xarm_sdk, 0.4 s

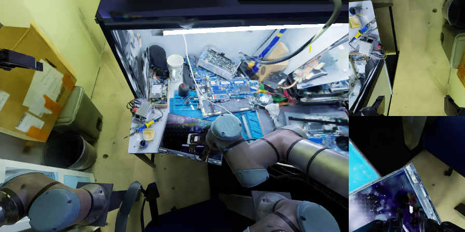R 237 -116 53, 0 0 -100, -79 61 0, 26. L 366 448 433, 49 -2 -87, 2 100 -1, 88. Camera 81 14 748, 42 4 -90, 5 -100 -2
right.set_servo_cartesian([236.8, -116.3, 53.2, -179.9, 0.2, -127.8])
right.set_gripper_position(254)
left.set_servo_cartesian([366.2, 448.4, 433.3, -179.7, 29.3, 178.9])
left.set_gripper_position(850)

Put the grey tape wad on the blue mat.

right.set_servo_cartesian([235.3, -116.1, 27.6, -179.9, 0.2, -121.6])
right.set_gripper_position(247)
